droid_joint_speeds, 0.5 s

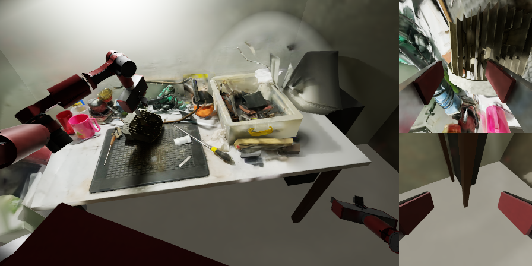R joints 111 -77 -86 -78 18 52 -10, 632 -417 -87, 75 1 -66, 3 -100 1, 92. L joints -145 -58 137 -72 -47 87 64, 716 540 135, 28 2 -96, -96 0 -28, 60. Torso joints 514. Base. Head 18 42. Camera 87 16 672, 69 25 -68, 32 -95 -3

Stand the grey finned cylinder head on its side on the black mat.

[0.00, 0.00, 0.00, 0.00, 0.00, 0.00, 0.00, 0.00, -0.18, -0.23, 0.00, 0.56, -0.04, 0.02, 0.23, 0.36, 0.000, 0.000, 0.000, -0.013, 0.00, 0.00]
